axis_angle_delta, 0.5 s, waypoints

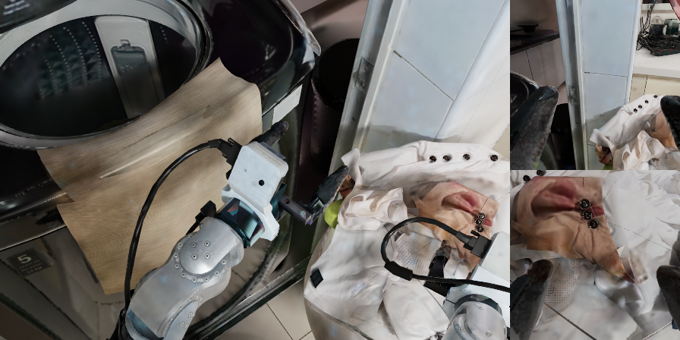R 391 -193 557, 83 -7 -55, -11 -99 -4, 76. L 371 47 707, 95 -32 -1, -32 -95 0, 77. Camera 52 -20 1176, 50 21 -84, 38 -92 0

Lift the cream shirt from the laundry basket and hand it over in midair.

right position: -0.1 0.0 -0.1; rotation: -0.70 0.65 0.31 0.3
left position: 0.0 0.0 -0.5; rotation: -0.01 1.00 0.04 0.9
